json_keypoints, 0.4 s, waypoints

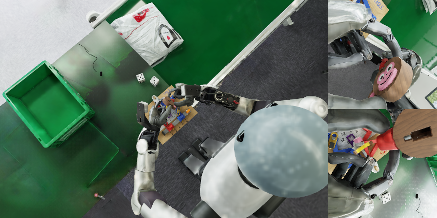R 385 -1 256, -1 98 -21, 100 -1 -10, 20, tips 91 103 104, 39 137 133, 15 103 70, -4 109 76, -20 105 68. L 386 25 286, -23 -92 30, -70 37 61, 52, tips 98 -98 97, 41 -158 135, 15 -102 70, -3 -112 70, -17 -107 70. Camera 246 168 1236, 14 -12 -98, -68 -73 -1
{"right": {"points": [386.4, -118.7, 280.4, 364.9, -1.1, 257.7, 405.1, -1.4, 253.7], "thumb": [90.6, 102.8, 103.9], "index": [39.2, 137.1, 132.7], "middle": [14.9, 103.5, 69.9], "ring": [-3.6, 109.0, 76.3], "little": [-19.6, 104.7, 68.3]}, "left": {"points": [413.6, 135.5, 249.0, 361.1, 37.8, 307.2, 411.4, 11.2, 263.8], "thumb": [97.7, -97.9, 96.7], "index": [41.2, -157.7, 135.1], "middle": [15.2, -101.5, 69.9], "ring": [-2.7, -111.9, 70.1], "little": [-17.1, -106.9, 70.0]}}

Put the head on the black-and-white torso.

{"right": {"points": [406.7, -116.8, 278.2, 375.0, -2.2, 259.0, 394.3, 0.7, 255.1], "thumb": [90.7, 102.6, 103.9], "index": [39.2, 136.8, 132.5]}, "left": {"points": [434.7, 128.7, 249.8, 379.0, 30.1, 291.3, 395.6, 18.4, 278.7], "index": [41.2, -157.6, 135.1], "middle": [15.2, -101.5, 70.0]}}
